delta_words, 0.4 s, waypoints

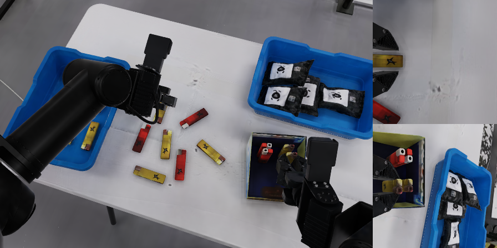R 242 797 292, 5 71 71, 100 0 -8, 23. L -64 837 480, 13 89 43, 96 0 -29, 36. Camera 874, 0 90 44, 100 0 0

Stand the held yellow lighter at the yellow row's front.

R left 1 down 6 away 7 tipaway 0 close 11 L right 1 down 9 away 4 tipaway 0 open 1
